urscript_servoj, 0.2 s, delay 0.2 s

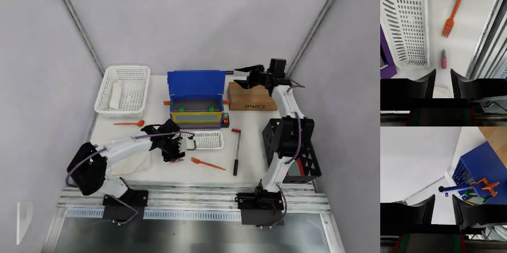R joints -4 112 99 -20 -39 86, 532 -206 265, 69 59 -42, -51 -2 -86, 46. L joints -44 83 52 -39 15 35, 189 94 69, 6 -42 -91, -99 -15 0, 39. Camera -171 2 960, 51 2 -86, 3 -100 0
servoj([-0.0707, 1.9584, 1.7259, -0.3570, -0.6848, 1.5028]) # right
rq_move(115) # right
servoj([-0.7640, 1.4536, 0.8998, -0.6829, 0.2560, 0.6172]) # left
rq_move(139) # left

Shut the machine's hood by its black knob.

servoj([-0.0183, 2.0233, 1.7774, -0.3035, -0.6523, 1.5306]) # right
servoj([-0.7636, 1.4992, 0.7901, -0.5522, 0.2257, 0.6007]) # left
rq_move(138) # left
